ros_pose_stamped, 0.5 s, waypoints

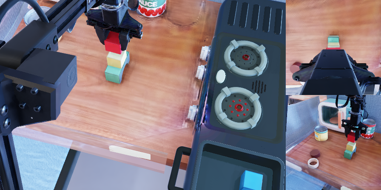R 379 15 99, 1 0 -100, -4 -100 0, 30. Camera 8 -146 611, 47 14 -87, 28 -96 0
pose: {position: {x: 0.3787, y: 0.0152, z: 0.0993}, orientation: {x: -1.000, y: 0.018, z: -0.007, w: 0.002}}
gripper: {position: 0.0301}

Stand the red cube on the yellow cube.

pose: {position: {x: 0.3773, y: 0.0147, z: 0.0829}, orientation: {x: -1.000, y: 0.022, z: 0.008, w: 0.001}}
gripper: {position: 0.0000}
